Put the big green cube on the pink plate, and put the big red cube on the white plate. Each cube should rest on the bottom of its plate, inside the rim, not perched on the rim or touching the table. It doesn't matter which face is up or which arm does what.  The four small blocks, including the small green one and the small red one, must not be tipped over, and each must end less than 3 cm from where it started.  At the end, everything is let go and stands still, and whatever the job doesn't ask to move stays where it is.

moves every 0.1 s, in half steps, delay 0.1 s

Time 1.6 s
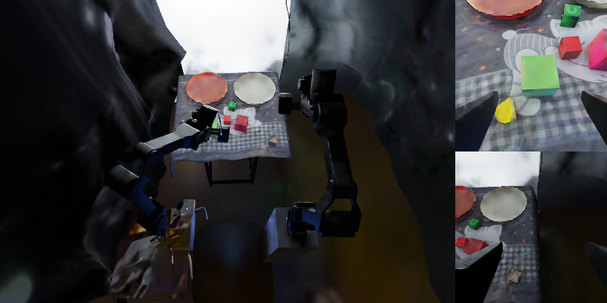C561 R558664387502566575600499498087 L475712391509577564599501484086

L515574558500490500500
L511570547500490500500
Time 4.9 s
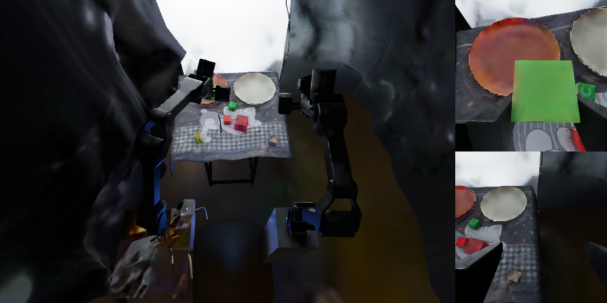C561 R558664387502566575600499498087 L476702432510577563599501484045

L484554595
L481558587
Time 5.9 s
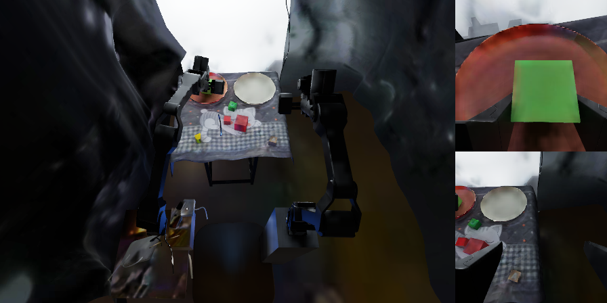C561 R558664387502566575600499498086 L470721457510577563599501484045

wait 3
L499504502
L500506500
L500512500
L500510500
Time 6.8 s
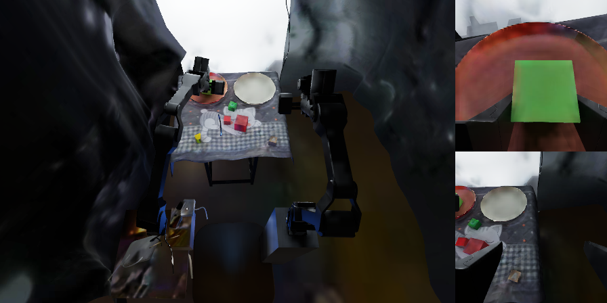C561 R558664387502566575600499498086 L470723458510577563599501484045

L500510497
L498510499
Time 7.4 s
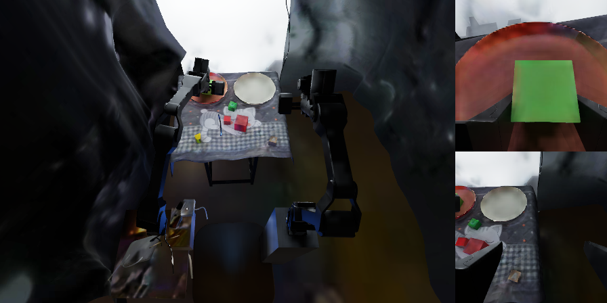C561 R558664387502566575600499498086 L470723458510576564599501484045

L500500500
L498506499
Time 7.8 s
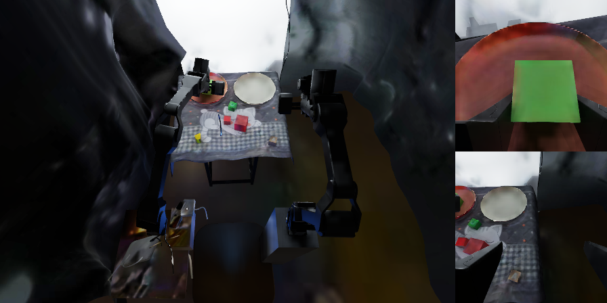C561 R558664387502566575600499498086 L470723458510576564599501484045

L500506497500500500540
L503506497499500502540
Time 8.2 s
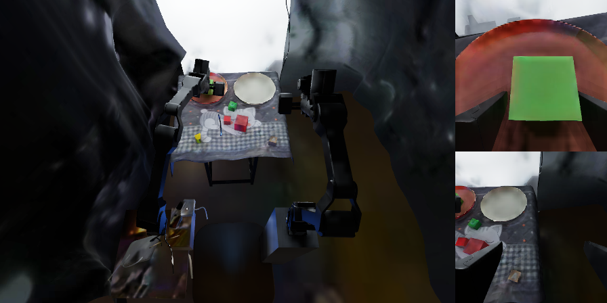C561 R558664387502566575600499498086 L470725458510577564599501484077

L495458481498500499500
L493420461494500501500
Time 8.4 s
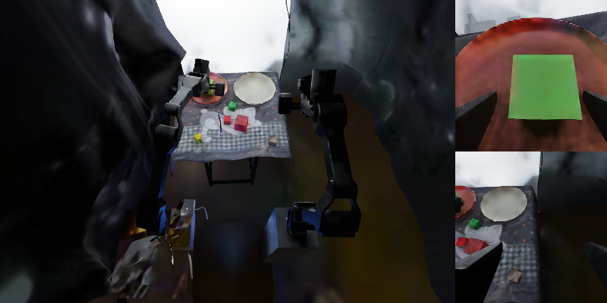C561 R558664387502566575600499498086 L470724457510577563599501484087

L479400447504492501500
L468404441513484500500
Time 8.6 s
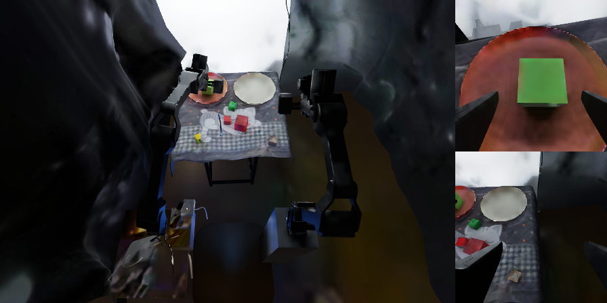C561 R558664387502566575600499498086 L469714453510577563599501484086

L459418433521476499500
L454426427524472499500
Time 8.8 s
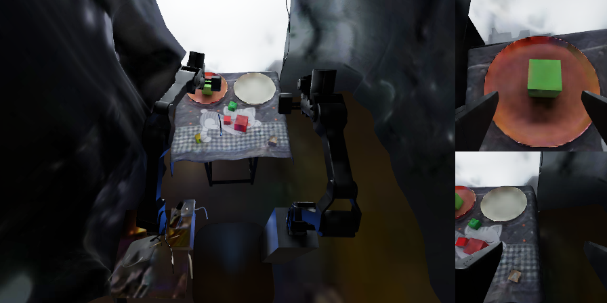C561 R558664387502566575600499498086 L466705447505574567600501490086

L454426424518480499500
L452428423510488500500
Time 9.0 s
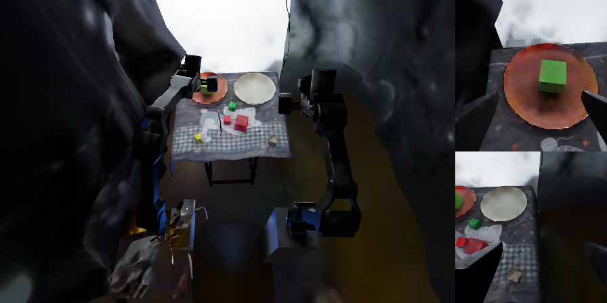C561 R558664387502566575600499498086 L461697440499568574600502500086

L472456455
L490486484
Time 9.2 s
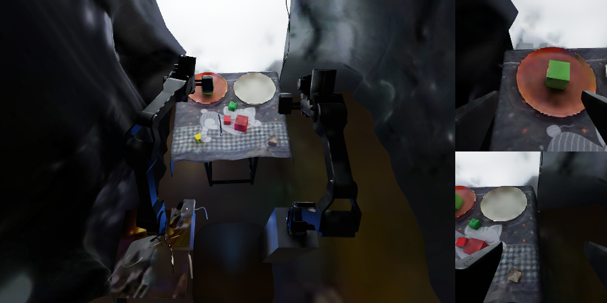C561 R558664387502566575600499498086 L457689433497565576600502503086

L501504498
L500504500
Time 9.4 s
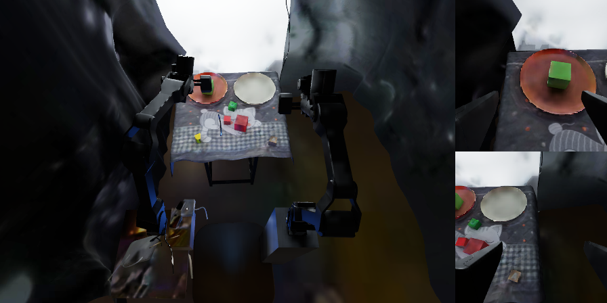C561 R558664387502566575600499498086 L456689433496565576600502503086

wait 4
R497504503498496499500
R486512511494488495500
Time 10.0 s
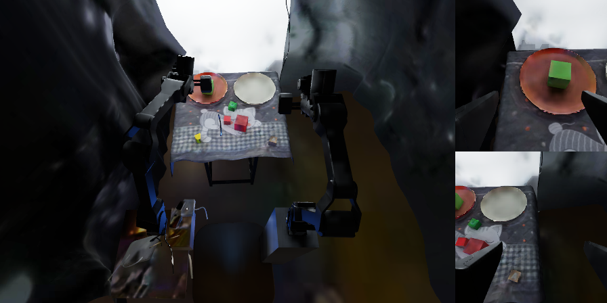C561 R558664387501566575600499499086 L457689433496565576600502503086

R471524523488476490500
R455536533483464486500
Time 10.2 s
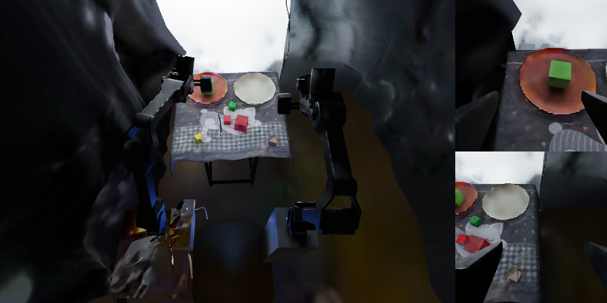C561 R556666389499568573600497504086 L457689433496565576600502503086

R446550538479454485500
R435562542477444484500
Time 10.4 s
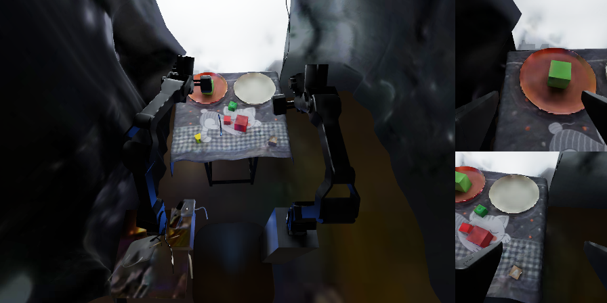C561 R551670392493573568598493518086 L457689433496565576600502503086

R425572542477438484500
R419578537479434485500
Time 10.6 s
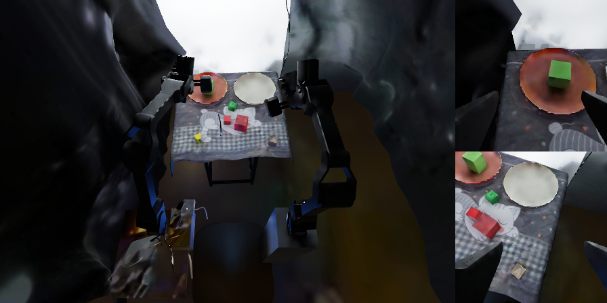C561 R545676396484579559592490538086 L457689433496565576600502503086

R415582532479432488500
R415586526481432492500
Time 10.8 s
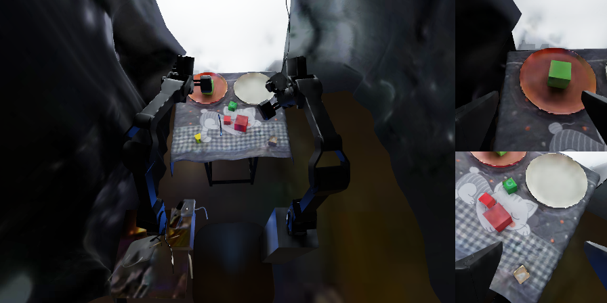C561 R536684400475584548580490559086 L457689433496565576600502503086

R419586517484434495500
R426582509485440496500
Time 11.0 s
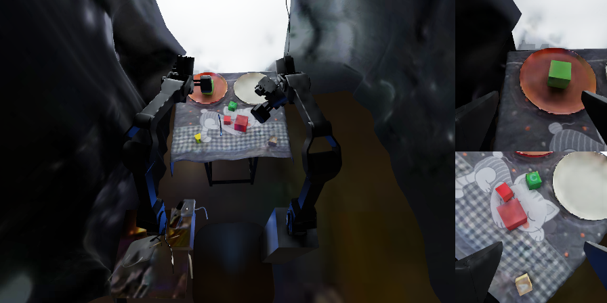C561 R528693402467588535563493577086 L457689433496565576600502503086

R435574504487448500500
R446562500490458502500
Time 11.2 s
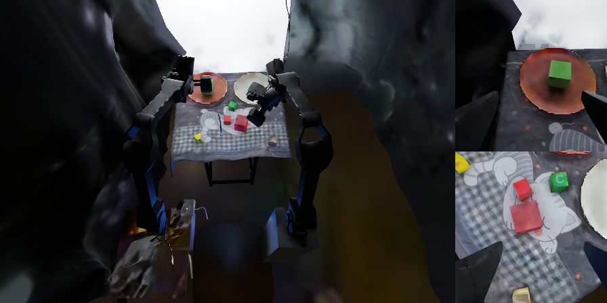C561 R521701403462589523546497589086 L457689433496565576600502503086

R458546497493468502500
R476528498497480500500
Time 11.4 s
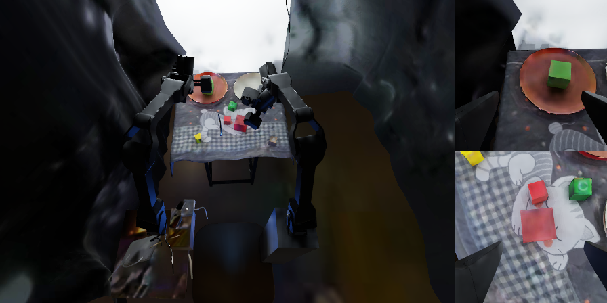C561 R515708403458590514531500595086 L457689433496565576600502503086

R490510500499492502500
hold
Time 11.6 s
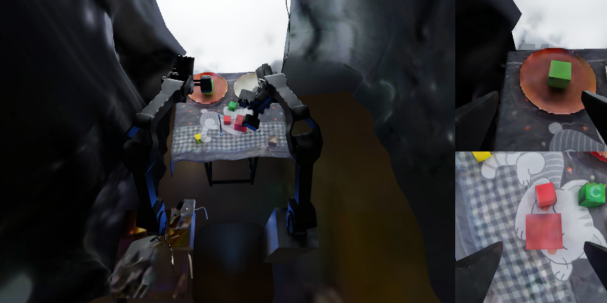C561 R513710403457589511528501596086 L457689433496565576600502503086

hold
hold
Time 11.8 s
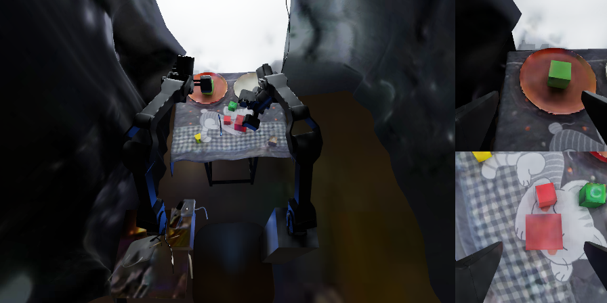C561 R513710403457589512528501596086 L457689433496565576600502503086

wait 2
R495520503
R483564512498498499500
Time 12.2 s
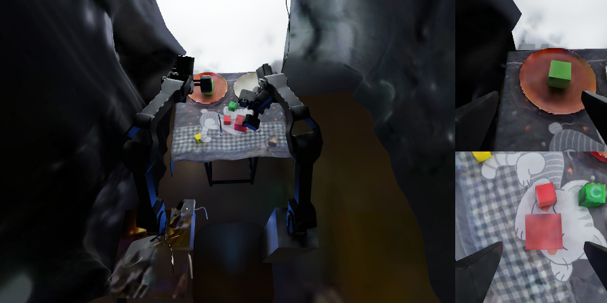C561 R513710403457589512528501596086 L457689433496565576600502503086

R471598513498496499500
R475588508
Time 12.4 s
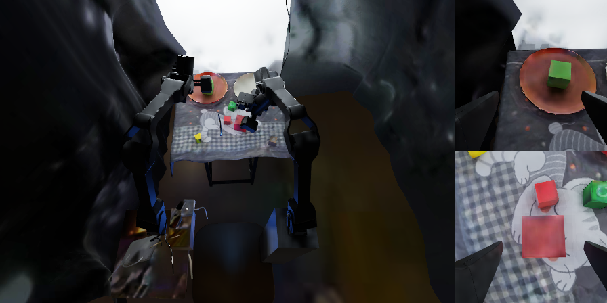C561 R511717404457589511527502596086 L457689433496565576600502503086

R489542504
R499508502
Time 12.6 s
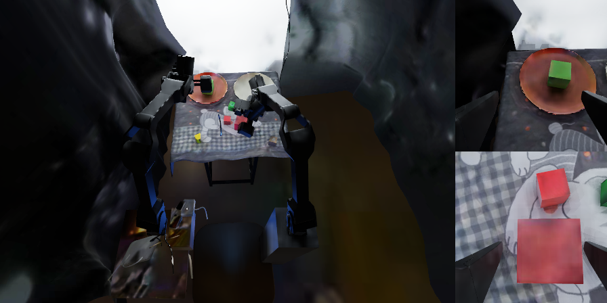C561 R509725405457590510526502597086 L457689433496565576600502503086

hold
hold
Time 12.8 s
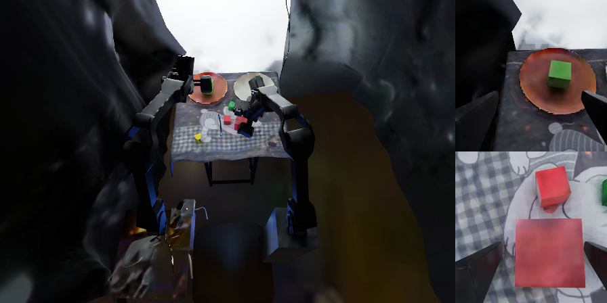C561 R509726405457590510526502596086 L457689433496565576600502503086

hold
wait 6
R500500500500498500460
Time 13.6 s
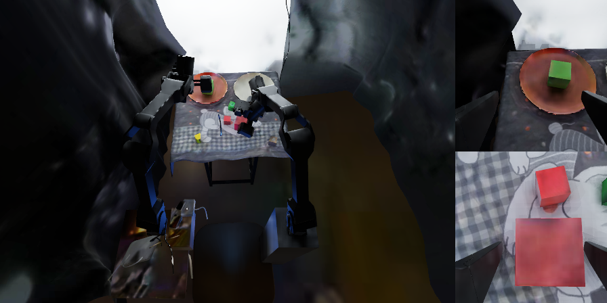C561 R509726405457590510526502596086 L457689433496565576600502503086

R500500500500498500460
R499498502502500501460
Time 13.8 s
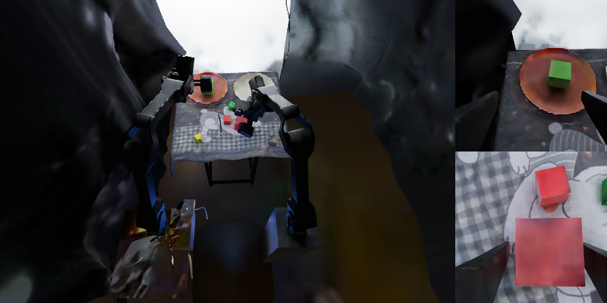C561 R509726405457590510526502597050 L457689433496565576600502503086

R499498502502500501460
R498498499500500500460
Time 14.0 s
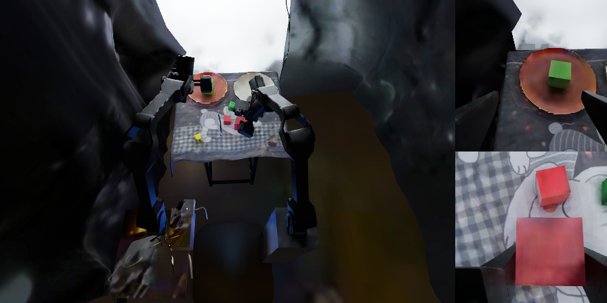C561 R509726405457590510526501597044 L457689433496565576600502503086

R500498500500500500460
R497458500500500500460
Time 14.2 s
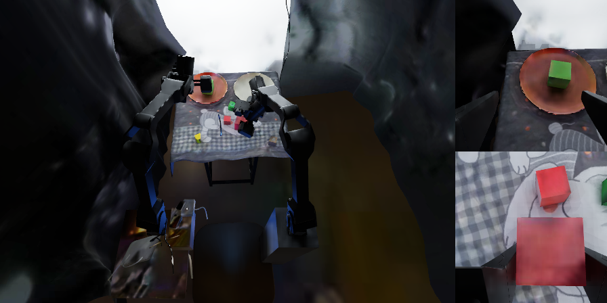C561 R509726405457590510526502597044 L457689433496565576600502503086

R499416502
R502388510504512501490
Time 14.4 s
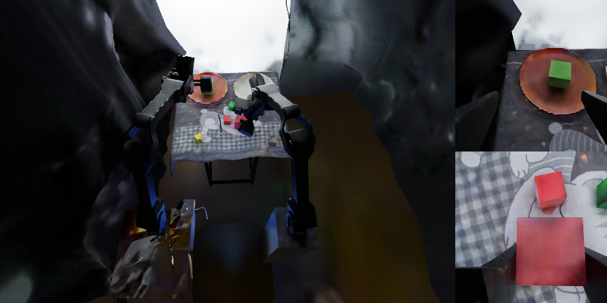C561 R509721405457590510526502597044 L457689433496565576600502503086

R505386517505524504490
R512394546506534505490
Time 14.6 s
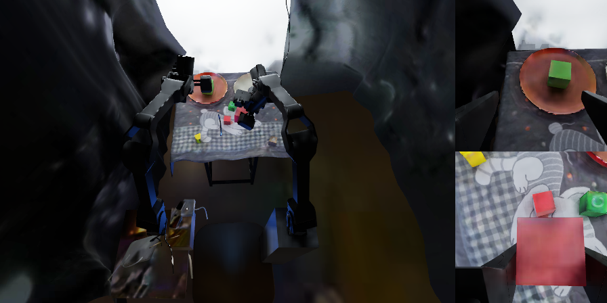C561 R509710406457589513530501595044 L457689433496565576600502503086

R521406569506536505490
R518448548503522503490
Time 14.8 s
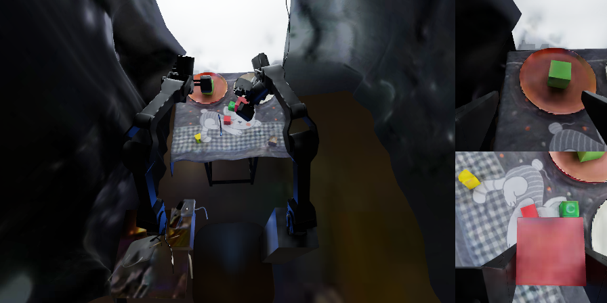C561 R510699411457588520542499591044 L457689433496565576600502503086

R506484515502508501490
R497504500
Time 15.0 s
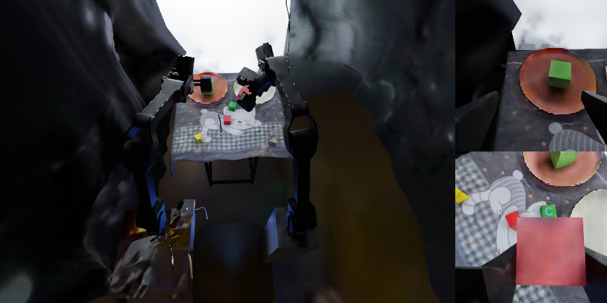C561 R512695415458588524548499588044 L457689433496565576600502503086

hold
hold
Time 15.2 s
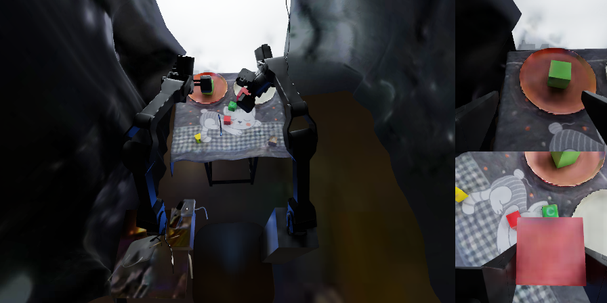C561 R512695415458588524548498588044 L457689433496565576600502503086

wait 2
R502504507500502500490
R506514528500514500490
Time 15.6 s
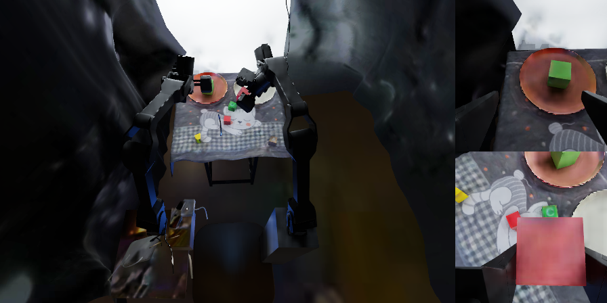C561 R512695416458588524548498588044 L457689433496565576600502503086

R512528556501530498490
R520542580503544500490
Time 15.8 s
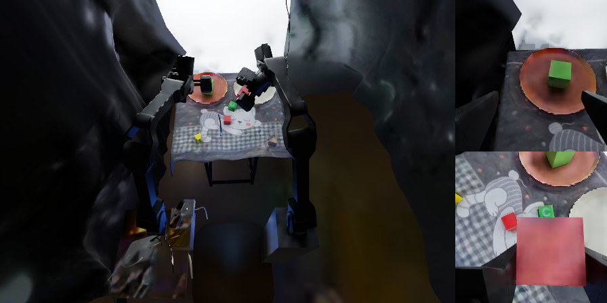C561 R513697419460588527553498585044 L457689433496565576600502503086

R526552595504552501490
R532558603507558503490
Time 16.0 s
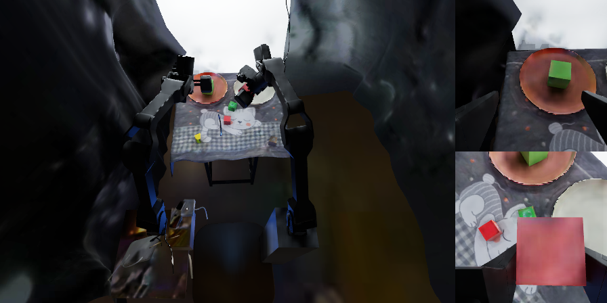C561 R515702428466588534566497575044 L457689433496565576600502503086

R532558603511562506490
R534556597512562510490
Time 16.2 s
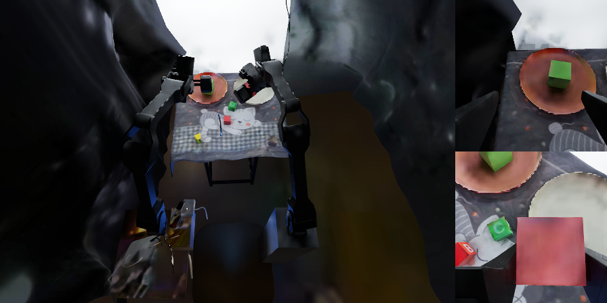C561 R518708438473586543580496559044 L457689433496565576600502503086

R535550587514558511490
R530544571511548512490
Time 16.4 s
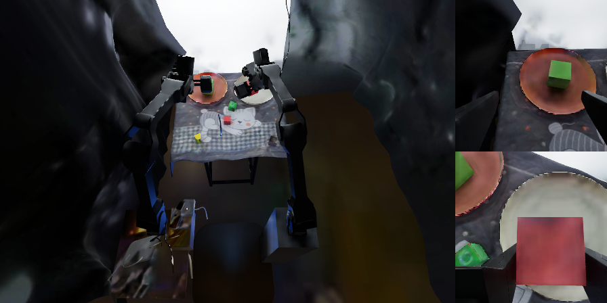C561 R521714447480583551591497541044 L457689433496565576600502503086

R524534553510538510490
R515518533506522505490
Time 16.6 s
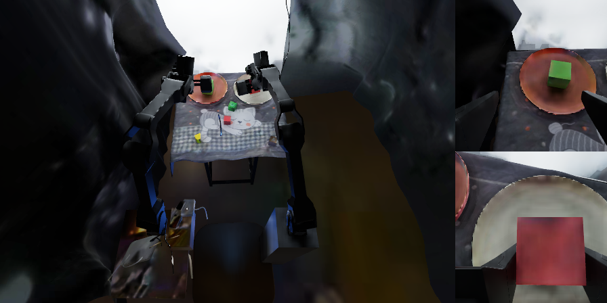C561 R525719454486581557597499525044 L457689433496565576600502503086

R507506513503510503490
hold
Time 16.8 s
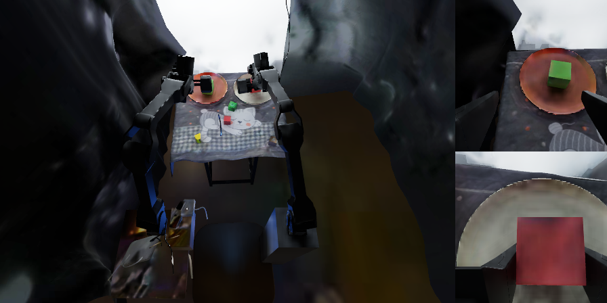C561 R526721456489580560598500518044 L457689433496565576600502503086

hold
hold
